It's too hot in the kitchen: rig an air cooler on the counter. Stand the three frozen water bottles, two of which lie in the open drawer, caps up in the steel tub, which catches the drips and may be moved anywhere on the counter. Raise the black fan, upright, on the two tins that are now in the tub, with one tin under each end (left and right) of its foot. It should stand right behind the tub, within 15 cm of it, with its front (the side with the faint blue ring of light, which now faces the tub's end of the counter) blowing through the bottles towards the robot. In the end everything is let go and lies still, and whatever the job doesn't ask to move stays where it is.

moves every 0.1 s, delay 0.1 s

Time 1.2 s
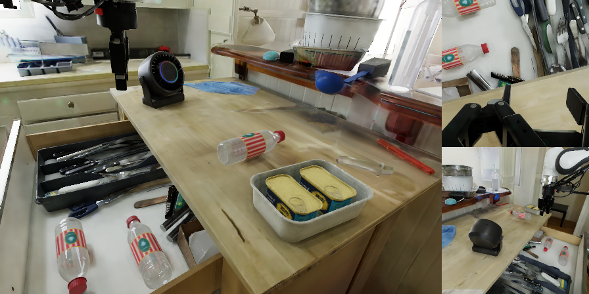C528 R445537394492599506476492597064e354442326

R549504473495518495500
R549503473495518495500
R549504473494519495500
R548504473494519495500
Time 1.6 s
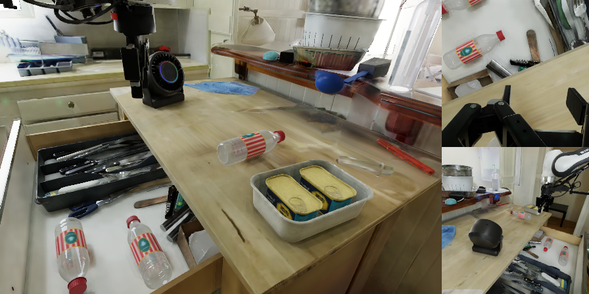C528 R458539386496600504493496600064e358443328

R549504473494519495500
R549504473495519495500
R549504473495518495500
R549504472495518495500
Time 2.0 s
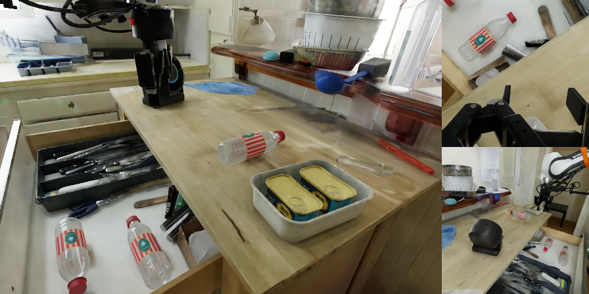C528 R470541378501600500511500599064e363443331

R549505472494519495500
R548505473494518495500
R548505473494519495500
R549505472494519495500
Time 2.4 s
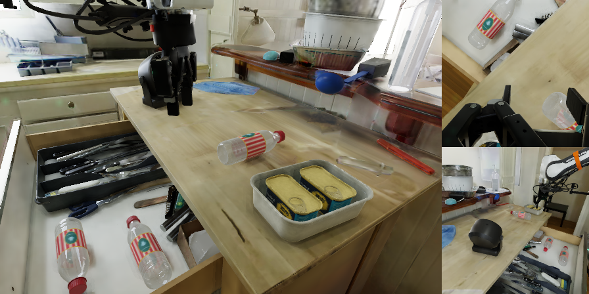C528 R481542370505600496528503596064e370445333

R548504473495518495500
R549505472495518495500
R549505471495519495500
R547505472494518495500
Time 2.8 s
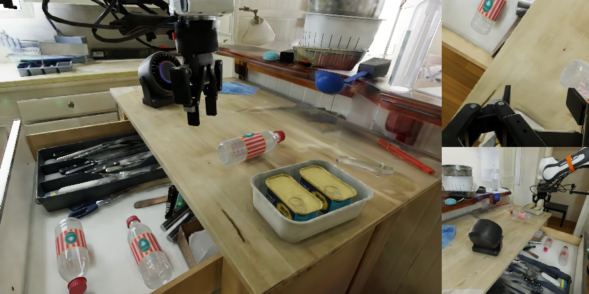C528 R493544362508599492545504589064e377447336

R548505472494519495500
R549505472494519494500
R547505473495518494500
R548506472495518494500
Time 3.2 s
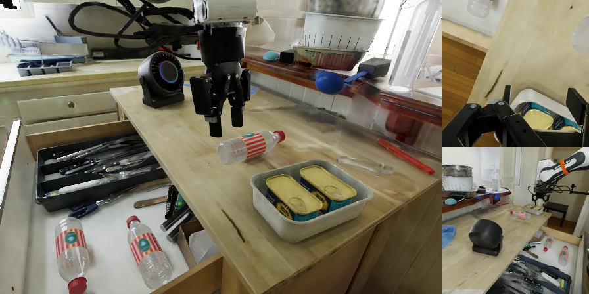C528 R504546355510599486561505579064e385451338

R549506471495519494500
R547505472495518494500
R544504475495516494500
R538504478495514495500
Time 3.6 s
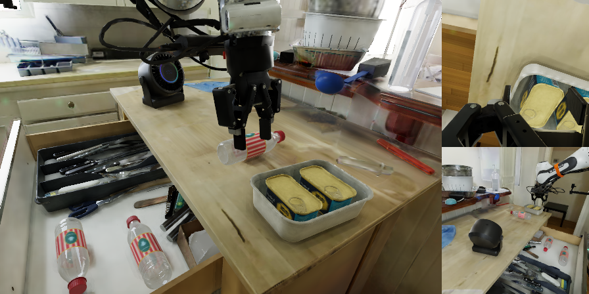C528 R516548347512598482574503567064e392455340

R533503482495512495500
R528501484495510496500
R524500486496508496500
R520499488497507497500
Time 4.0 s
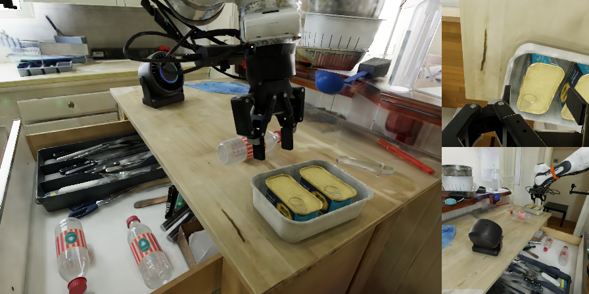C528 R523550343514597478581502559064e398459342

R517499489497506498500
R515499490497505498500
R514499490497505498500
R514499490497505498500
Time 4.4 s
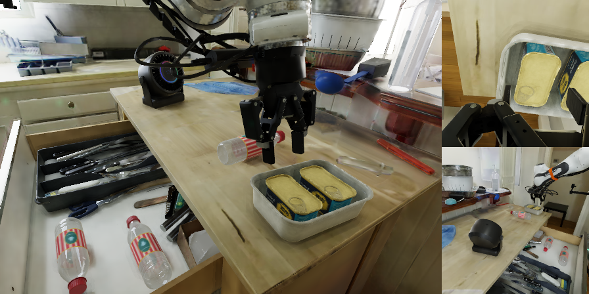C528 R527550341515596476584501555064e401461343

R513499490497505498500
R511499491497504499500
R509498493498503499500
R507498494
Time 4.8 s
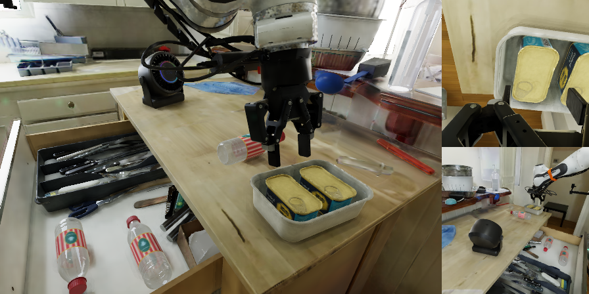C528 R529551339515596475586500552064e402462343

R505497495
R504497495
R504497496
R503498496
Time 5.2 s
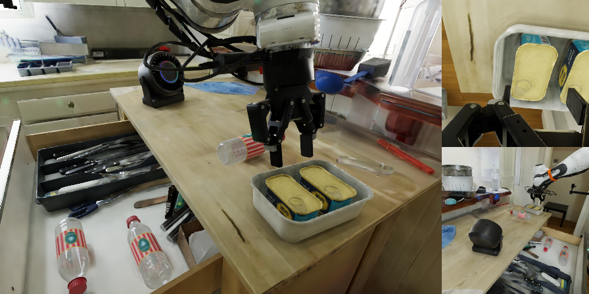C528 R530551339516596475586499551064e403463343

R502499497
R500500498
hold
hold
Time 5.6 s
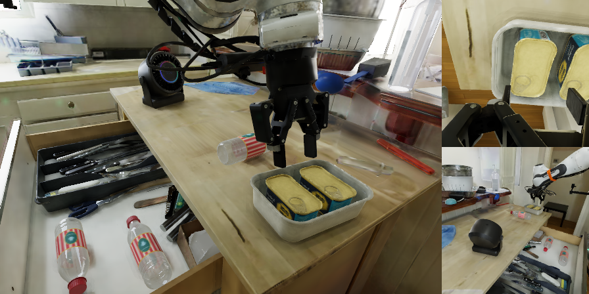C528 R530550338516595474586500550064e403463343

hold
hold
hold
R498509502500502500500
R497519503500504500500
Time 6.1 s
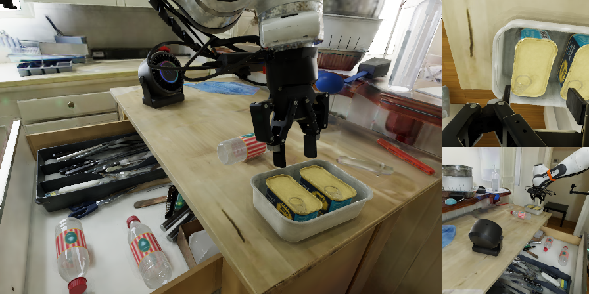C528 R530550338515595473587500550064e404464343

R498531501500504500500
R499537500500504500500
R501531500
R503528499
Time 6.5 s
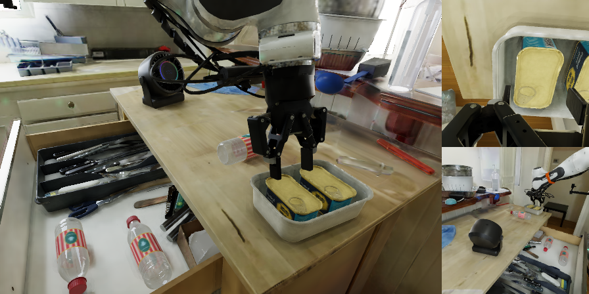C528 R530557338512595472589502546064e406466344

R503523497
R503519496
R503517496
R502514497
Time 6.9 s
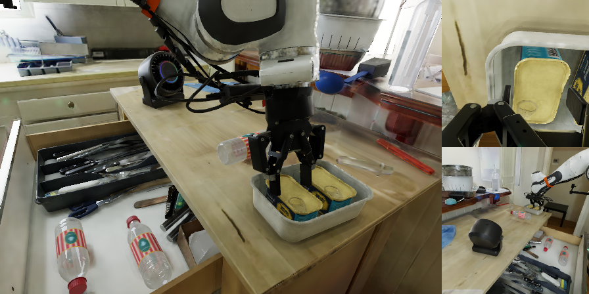C528 R531564337512595471589503545064e408468345

R502512498
R501512499
R501512500
R501513500
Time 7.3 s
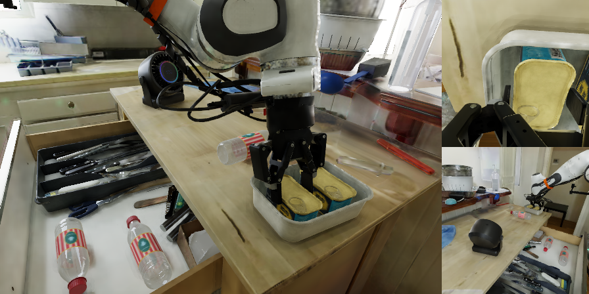C528 R531567335512595470589503545064e409470345

R501512500
R500510501502499498500
R500507501502499498500
R500504502503499498500
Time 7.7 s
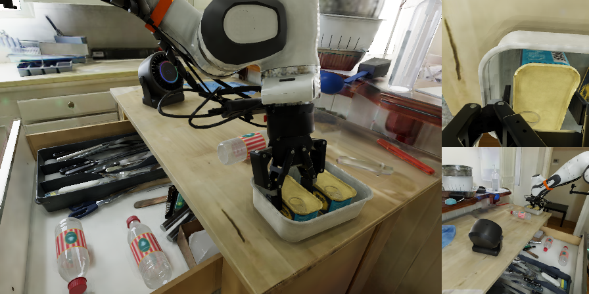C528 R532569335512595470589503545064e410471345

R500503502503500498500
R499502502503500498500
R499502502503500498500
R498502502
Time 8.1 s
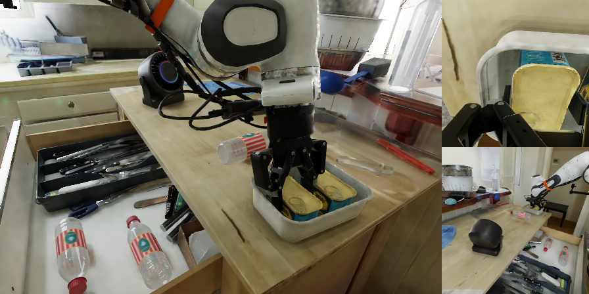C528 R532570335513595470589502546064e410471345

R497501502
R497500502
R497498502
R497497501
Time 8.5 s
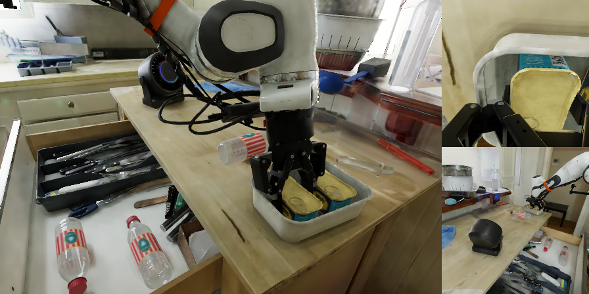C528 R532571335514595472589500545064e410471345

R498497501
R498498501
hold
hold
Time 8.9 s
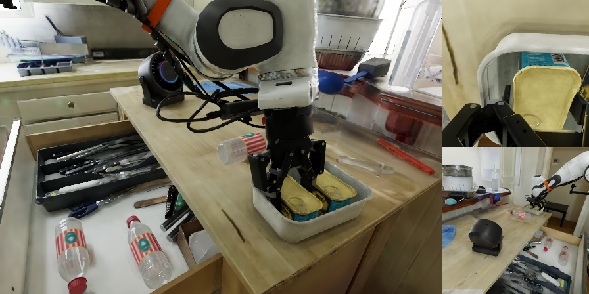C528 R531570335514595473589500545064e409470345

hold
hold
hold
hold
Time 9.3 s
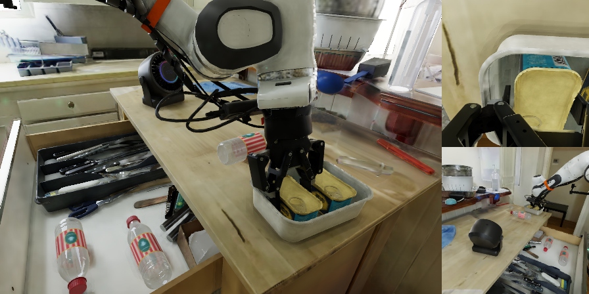C528 R531570335514595473589500545064e409470345

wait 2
R501500500499500500460
R501500500499500500460
R501500499499500500460
R501500499499500500460
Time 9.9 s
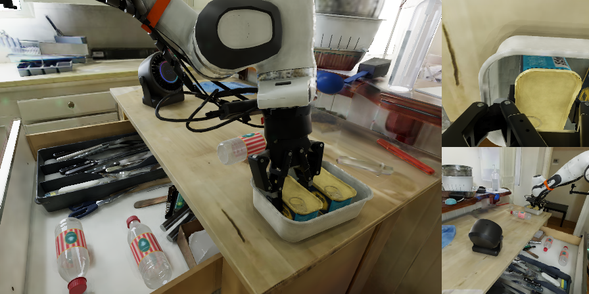C528 R531570335514595473589500546054e409470345

R501500499499500500460
R501500499499500500460
R501488499
R501477499
R501454499
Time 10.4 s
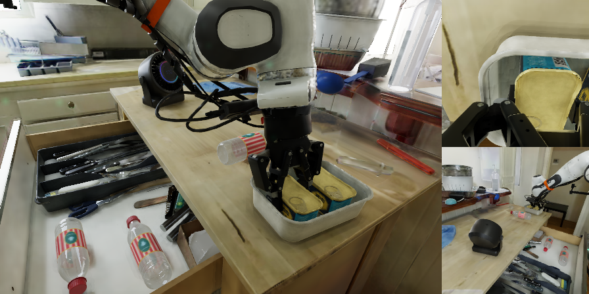C528 R531570336514595472589500546054e409469345

R500433499500499501490
R499423506500491501490
R498422512500483502490
R495434523500477503490
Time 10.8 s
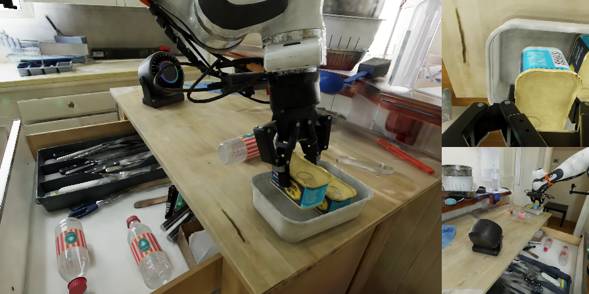C528 R532555336515595473587500550054e406466344

R493446531500474503490
R492459538500474503490
R492466541500476502490
R492472537499480502490
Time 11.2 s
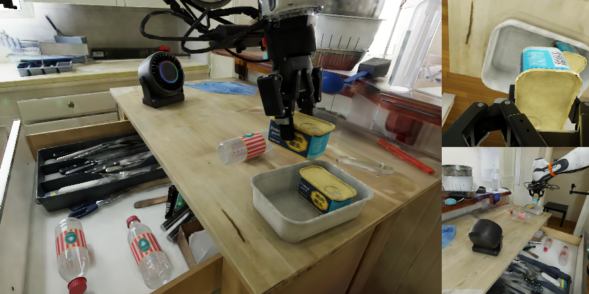C528 R531540346519596478572501570054e401461343

R492475537499481501490
R491476538500482501490
R491476541500482501490
R492480530500487501490
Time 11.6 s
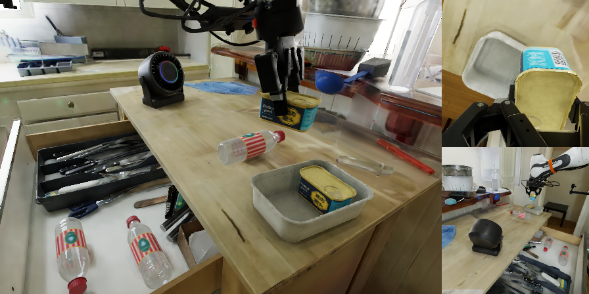C528 R529535358522596483557502582054e398459344

R492481531500487501490
R492483534500486501490
R491483540500484501490
R492484534500487501490
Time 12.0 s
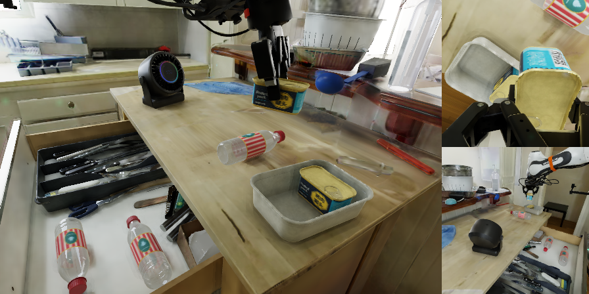C528 R527532369524596486544502590054e396458345

R490485536501487501490
R490487537501486501490
R489488542501485501490
R491489535502488500490
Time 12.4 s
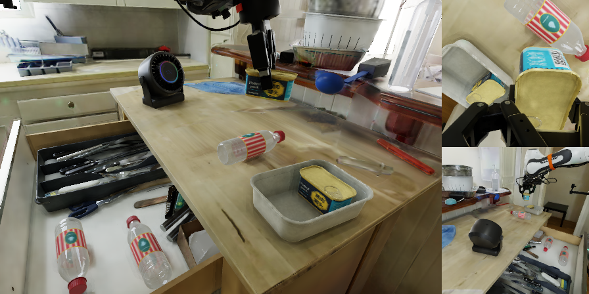C528 R524530380525596490531502595054e395458347

R490491537502487500490
R490493539502486500490
R489494543502484500490
R492494536502487499490
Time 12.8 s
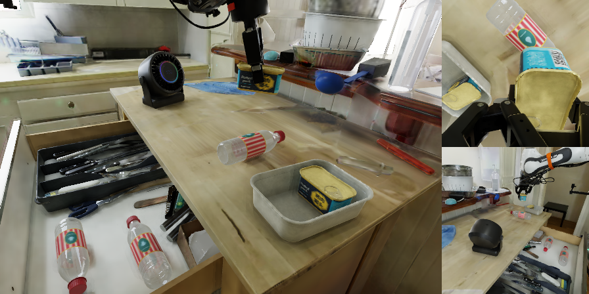C528 R520530392525597493517502598054e394458349

R492497537502486499490
R492501538502485499490
R490505543503483499490
R494505533503487499490
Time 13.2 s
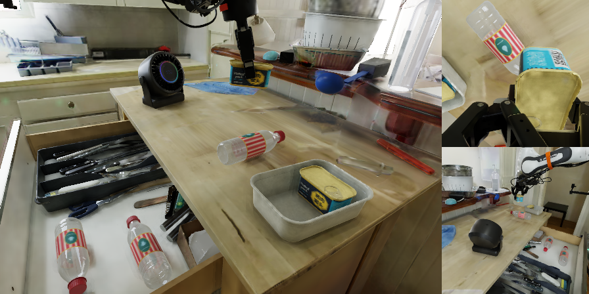C528 R516530403525597498502502600054e393458351

R493510534502487498490
R492513534502485498490
R489516539502483498490
R486520541502482498490
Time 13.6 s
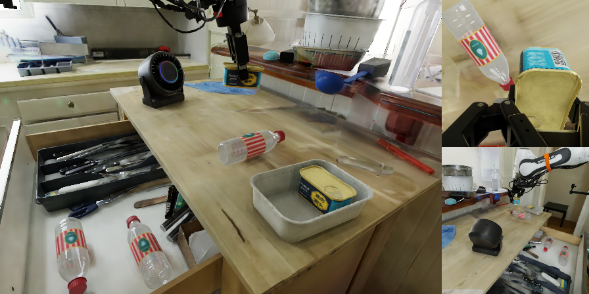C528 R513534413526597502488501599054e393459353

R486523541502482498490
R485524540503481498490
R491516528503487499490
R491518526503487498490
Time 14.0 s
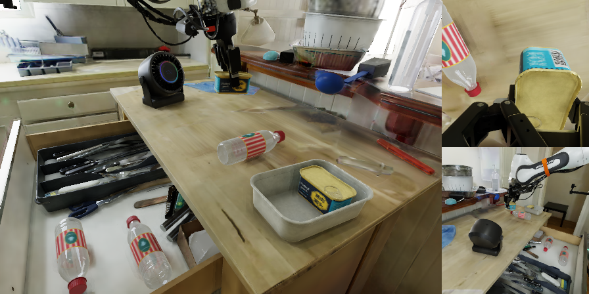C528 R507542425525596507470501595054e393460355

R491519526502486498490
R488524531502484498490
R490519526502487498490
R490522526503487498490
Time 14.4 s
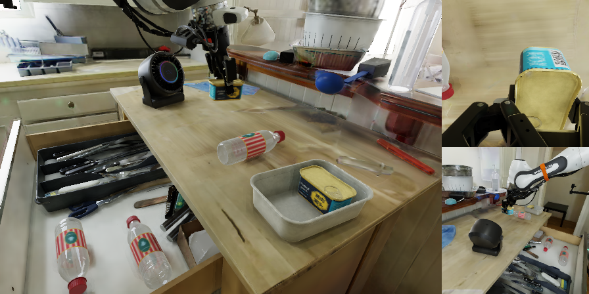C528 R503549432525596510457501590054e393461357

R490525526503486498490
R489527526503486498490
R491523523503488498490
R494522518503491498490
